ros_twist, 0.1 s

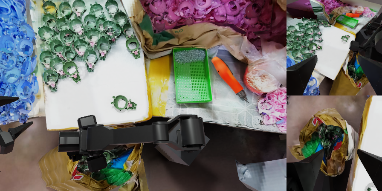R 39 -26 83, 4 30 -95, 99 13 8, 74. L 143 119 290, 36 -69 -63, -88 -47 1, 86. Camera -26 -215 905, 26 -4 -96, -15 -99 0

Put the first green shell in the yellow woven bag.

right_twist: {linear: {x: 0.254, y: -0.193, z: 0.026}, angular: {x: -0.42, y: 0.06, z: -0.72}}
right_gripper: {position: 0.075}
left_twist: {linear: {x: 0.000, y: 0.000, z: 0.000}, angular: {x: 0.00, y: 0.00, z: 0.00}}
left_gripper: {position: 0.086}
